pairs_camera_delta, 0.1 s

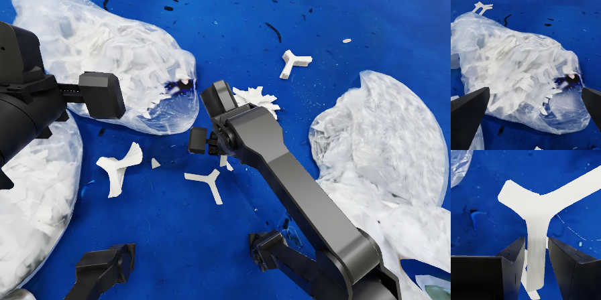R -2 -7 514, -13 8 99, 99 12 13, 19. L -252 -118 304, -14 -62 77, 98 0 18, 86. Camera 605, 16 -22 -96

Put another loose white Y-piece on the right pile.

R: position x=+10 y=-30 z=+11 rotation rx=+0.0 ry=-0.1 rz=-0.3 grip=-19 | L: position x=+0 y=+0 z=+0 rotation rx=+0.0 ry=-0.1 rz=-0.1
